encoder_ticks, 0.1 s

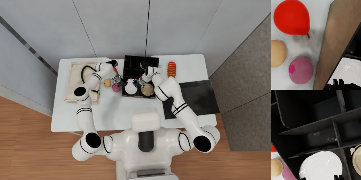R joints 114 114 -66 43 53 41 17, 417 24 97, 11 27 -96, -35 -89 -29, 5. L joints -64 -92 -45 -39 -96 65 153, 430 110 95, 4 -30 -95, 10 -95 30, 7. Camera -40 37 1278, 34 0 -94, -4 -100 -1
3343,3347,1301,2538,2653,2516,2237,5,1314,996,1532,1609,952,2782,3787,7

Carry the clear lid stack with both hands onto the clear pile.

3331,3338,1338,2537,2599,2497,2254,0,1313,990,1535,1616,954,2784,3789,0
